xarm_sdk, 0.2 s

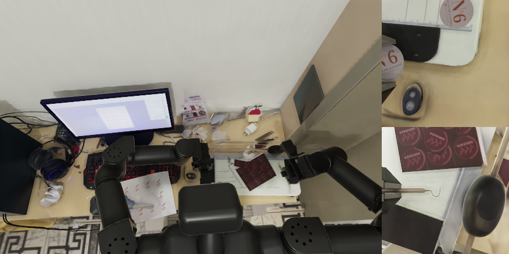R 282 -414 61, 10 3 -99, 26 -97 0, 6. L 338 -21 56, 1 -3 -100, -4 100 -4, 50. Camera 28 35 1166, 44 -1 -90, -6 -100 -2
right.set_servo_cartesian([282.3, -414.5, 61.1, -180.0, -6.1, 15.0])
right.set_gripper_position(50)
left.set_servo_cartesian([338.0, -21.0, 56.5, -178.0, 0.6, -177.9])
left.set_gripper_position(403)

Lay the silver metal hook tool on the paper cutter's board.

right.set_servo_cartesian([282.3, -414.4, 61.1, -180.0, -6.1, 15.0])
right.set_gripper_position(0)
left.set_servo_cartesian([324.4, -76.3, 56.4, -179.0, 0.1, -176.8])
left.set_gripper_position(313)
